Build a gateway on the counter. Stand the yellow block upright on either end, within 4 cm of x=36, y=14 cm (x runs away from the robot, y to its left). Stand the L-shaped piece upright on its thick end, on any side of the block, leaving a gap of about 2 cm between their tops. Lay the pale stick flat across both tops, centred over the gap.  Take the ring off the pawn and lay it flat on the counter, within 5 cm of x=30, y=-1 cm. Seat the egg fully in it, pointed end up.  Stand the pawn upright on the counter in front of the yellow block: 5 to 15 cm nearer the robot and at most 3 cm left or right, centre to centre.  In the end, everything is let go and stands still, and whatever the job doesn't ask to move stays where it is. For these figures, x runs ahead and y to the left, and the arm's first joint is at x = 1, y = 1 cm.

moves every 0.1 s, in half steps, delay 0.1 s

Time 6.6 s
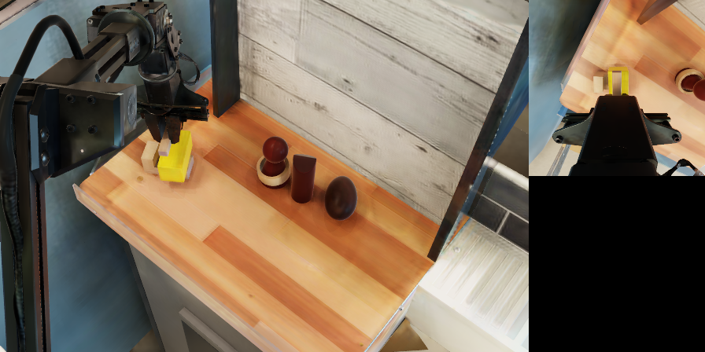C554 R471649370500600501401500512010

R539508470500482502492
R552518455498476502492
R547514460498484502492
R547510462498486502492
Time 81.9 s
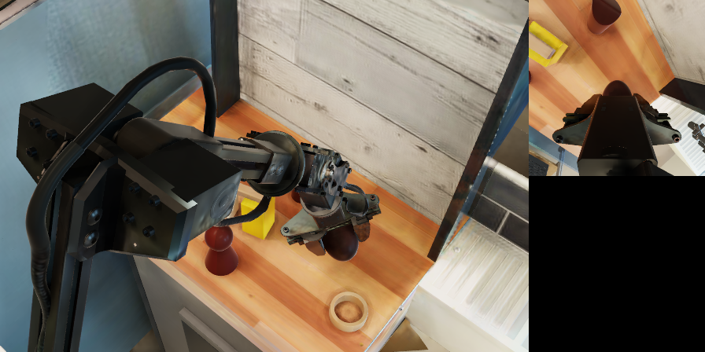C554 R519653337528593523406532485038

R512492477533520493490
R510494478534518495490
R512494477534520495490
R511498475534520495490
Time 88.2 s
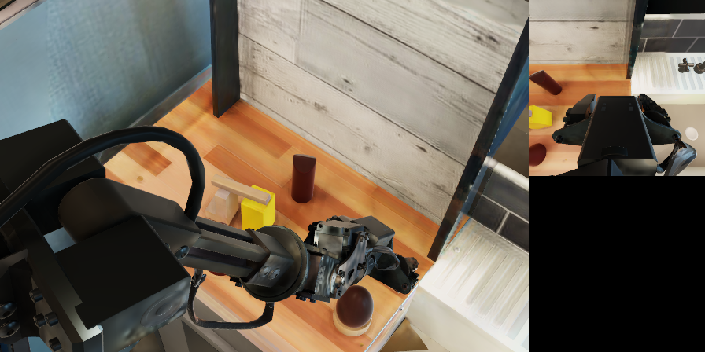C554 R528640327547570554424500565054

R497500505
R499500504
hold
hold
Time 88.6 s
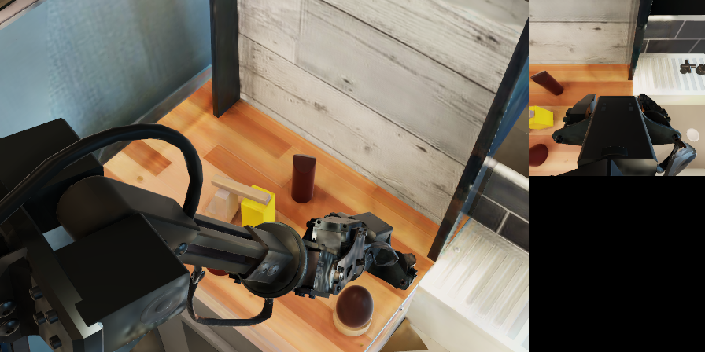C554 R527640328546570555424500564054

hold
hold
hold
hold
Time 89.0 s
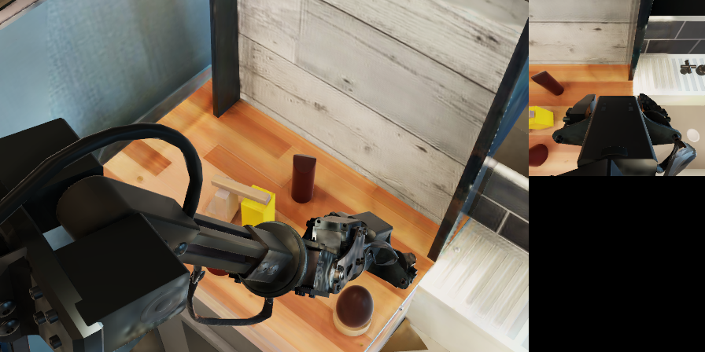C554 R527640328546570555424500564054

hold
hold
hold
hold
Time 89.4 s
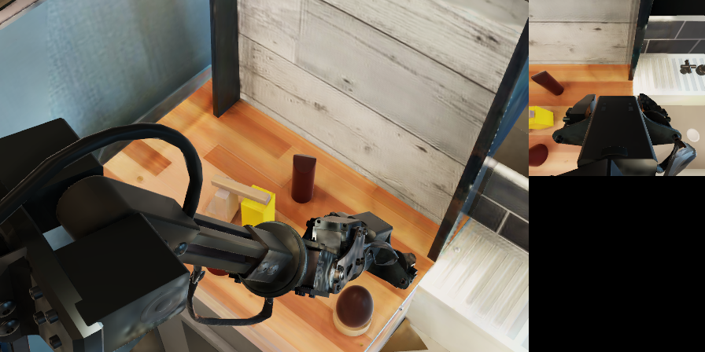C554 R527640328546570555424500564054

hold
hold
hold
hold
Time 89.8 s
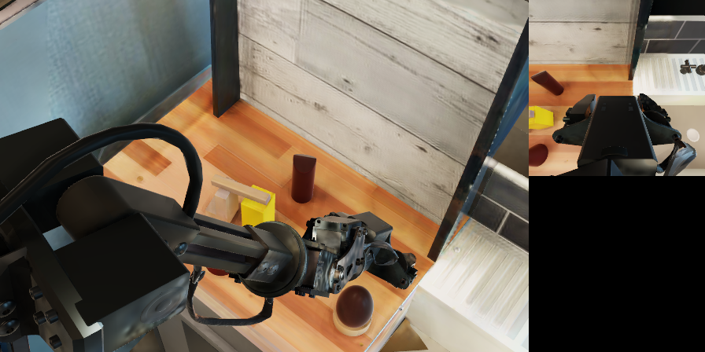C554 R527640328546570555424500564054

done
